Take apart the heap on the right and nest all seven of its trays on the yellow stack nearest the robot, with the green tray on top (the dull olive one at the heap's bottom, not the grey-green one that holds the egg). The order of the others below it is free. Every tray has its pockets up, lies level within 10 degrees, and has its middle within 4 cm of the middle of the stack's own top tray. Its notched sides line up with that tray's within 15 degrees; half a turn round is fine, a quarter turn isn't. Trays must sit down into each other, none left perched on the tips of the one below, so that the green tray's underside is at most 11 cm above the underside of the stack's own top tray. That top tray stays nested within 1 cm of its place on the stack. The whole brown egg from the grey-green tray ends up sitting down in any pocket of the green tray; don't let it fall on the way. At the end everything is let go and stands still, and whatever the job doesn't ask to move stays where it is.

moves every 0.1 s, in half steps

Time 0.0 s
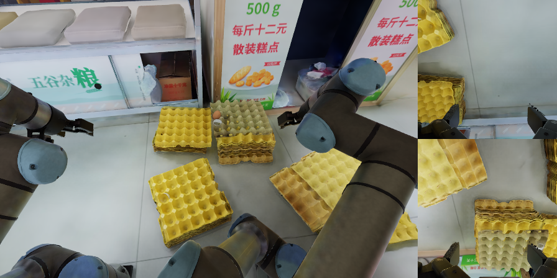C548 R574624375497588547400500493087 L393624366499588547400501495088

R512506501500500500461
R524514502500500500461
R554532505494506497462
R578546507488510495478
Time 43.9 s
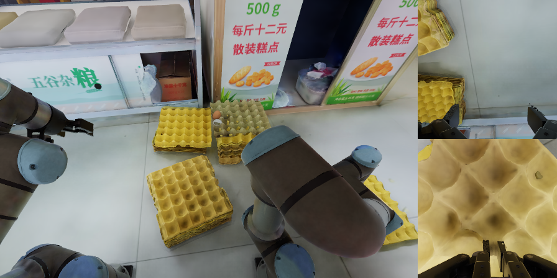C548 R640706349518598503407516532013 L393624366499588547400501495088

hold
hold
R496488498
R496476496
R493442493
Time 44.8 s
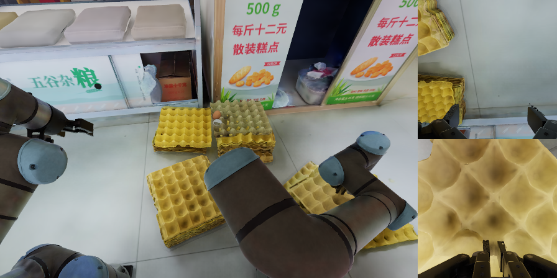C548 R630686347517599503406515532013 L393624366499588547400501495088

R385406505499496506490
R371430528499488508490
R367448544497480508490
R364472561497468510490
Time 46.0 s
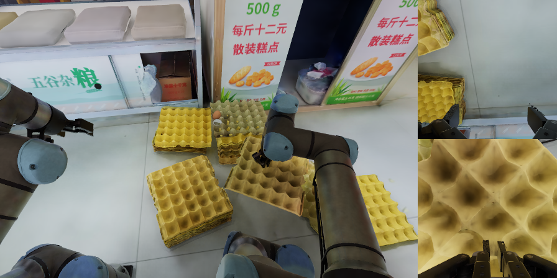C548 R554672367501600501409501458013 L393624366499588547400501495088

R349502486498446502490
R350502474500446500490
R350500468500444500490
R353500462500444500490
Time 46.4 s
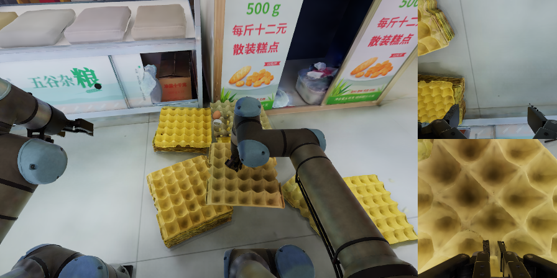C548 R526673362500600501429501430013 L393624366499588547400501495088

R355500460500444500490
R355502458500452500490
R353502458500456500490
R353506460500468500490
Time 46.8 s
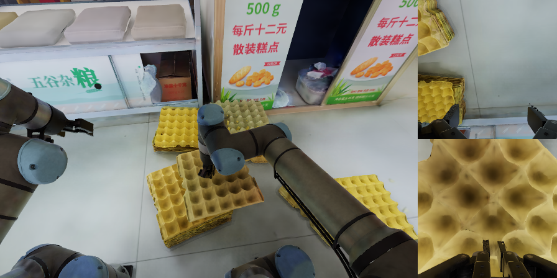C548 R499673354500600501454501411013 L393624366499588547400501495088

R353512464500474500490
R370518474500486500490
R385524481500492500490
R425520491
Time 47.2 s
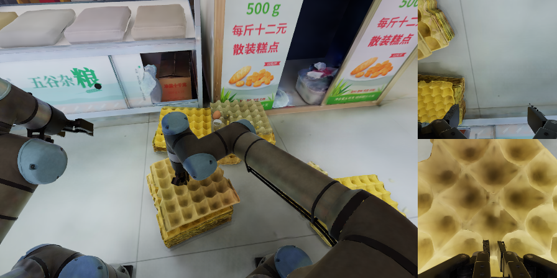C548 R476677350500600500462500407013 L393624366499588547400501495088

R448516495
R480508500
R490504499
hold
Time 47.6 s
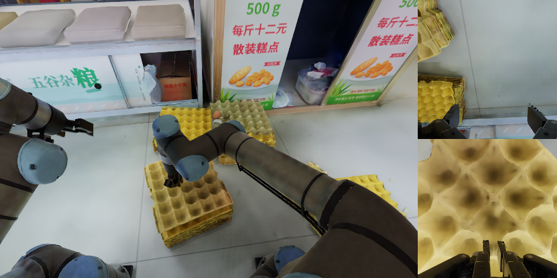C548 R472678349500600500462500407013 L393624366499588547400501495088

hold
R500512500
R500526500
R500542500
R502548500
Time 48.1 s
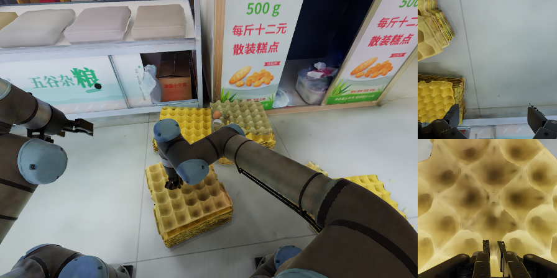C548 R472683349500600501462501407013 L393624366499588547400501495088

R502546500
R502540500
R500524500500500500535
R500512500500500500535
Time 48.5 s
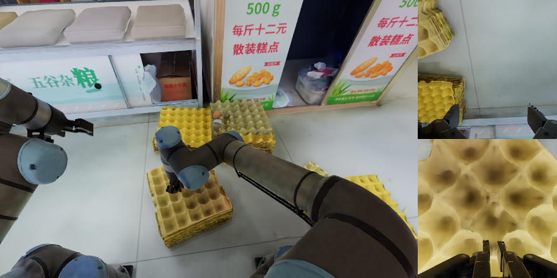C548 R472689349500600501462501407018 L393624366499588547400501495088

R500502500500500500535
R502502500500500500524
R502502500500500500511
hold
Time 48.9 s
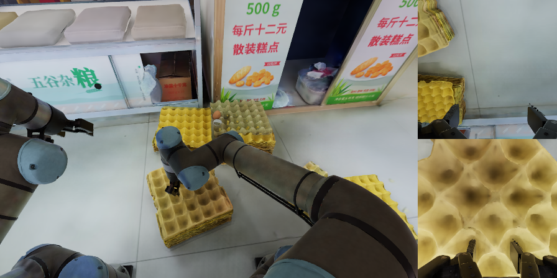C548 R472689349500600501462501407048 L393624366499588547400501495088

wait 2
R500486500
R500474500
R512442501
R522420504
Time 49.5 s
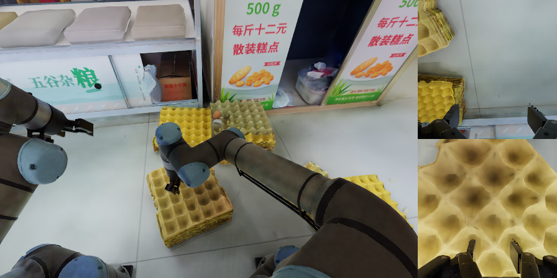C548 R473683349500600501462501407048 L393624366499588547400501495088

R571422513
R613446519
R647478520500502500500
R647492520
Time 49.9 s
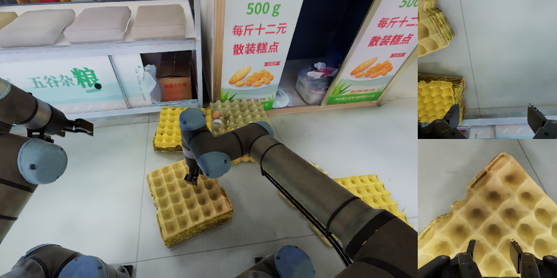C548 R493674353500600501462501408048 L393624366499588547400501495088

R649504518502504500500
R649504518502504502500
R649506514504506502500
R650506512502506502500
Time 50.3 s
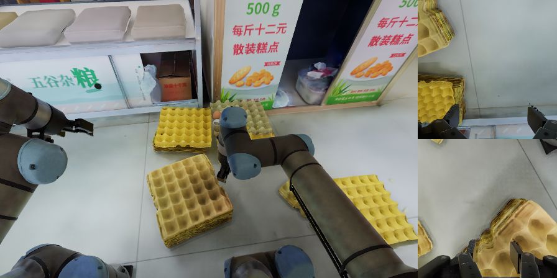C548 R521675356499600503459502409048 L393624366499588547400501495088

R650508508504508500500
R650510506502508502500
R650510504504506502500
R650510502502506502500
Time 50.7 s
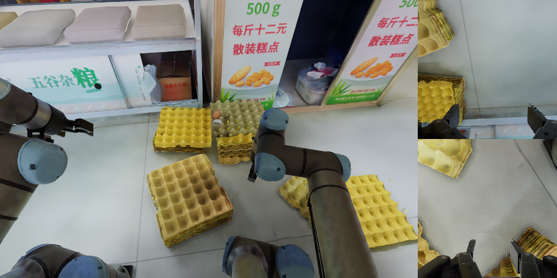C548 R549677357498600505455503411048 L393624366499588547400501495088

R649510498502506502500
R649510494502508502500
R649512492504506502500
R650512490504506502500
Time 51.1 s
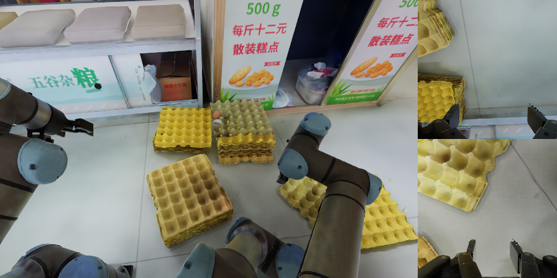C548 R577678356497600507451504413048 L393624366499588547400501495088

R650514488504506502500
R650514484502508502500
R650512484504508500500
R650512482504506500500
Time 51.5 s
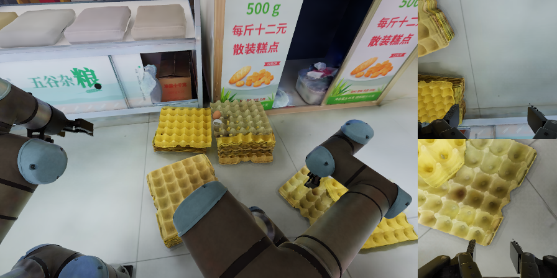C548 R604681353496600509447506415048 L393624366499588547400501495088

R649512478504506500500
R649514474502506502500
R647514472502506502500
R648516470504506502500
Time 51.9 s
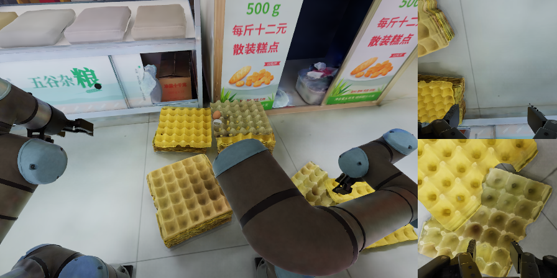C548 R631684349496599511444506417048 L393624366499588547400501495088

R646514468504506500500
R648516466502506500500
R648516466
R648516466502502502500
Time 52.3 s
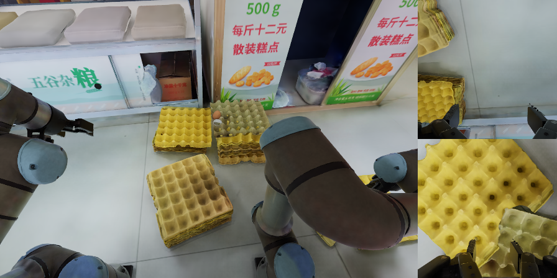C548 R658687342496599512441507419048 L393624366499588547400501495088

R629514470
R615512473
R576510483
R553506487
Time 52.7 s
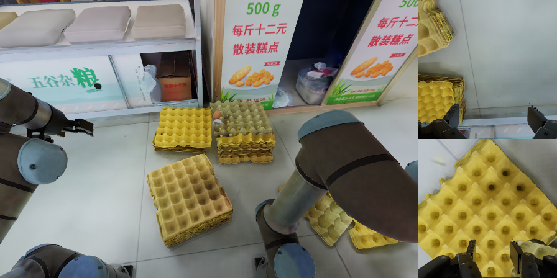C548 R677689338495599513441507420048 L393624366499588547400501495088

R520502496
R510500497
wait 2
R498510502
R493520505
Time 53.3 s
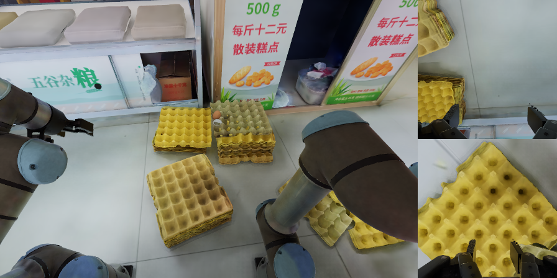C548 R679690338495599513441508420048 L393624366499588547400501495088

R485548511500500504500
R476570516501500506500
R476592518501500508500
R478598518501500506500
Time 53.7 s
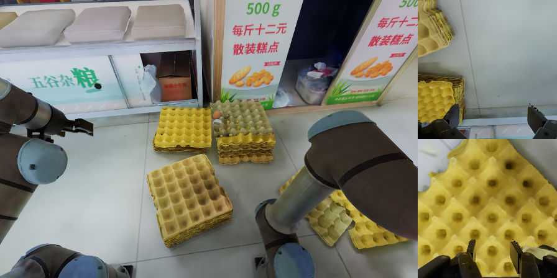C548 R675702340492599513441506420048 L393624366499588547400501495088

R487584515
R491564511
R495540508
R495532506
